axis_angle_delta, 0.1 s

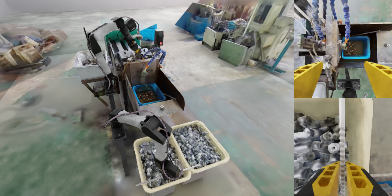R 265 -527 476, 32 -4 -95, -4 -100 3, 11. L 272 274 1058, 48 -1 -88, 0 -100 1, 94. Camera 0 -864 1490, 24 73 -64, 95 -31 0

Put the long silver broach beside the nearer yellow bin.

right position: -0.7 1.6 -1.2; rotation: 0.97 -0.10 0.23 2.6; gripper: 0.4
left position: 0.0 0.0 0.0
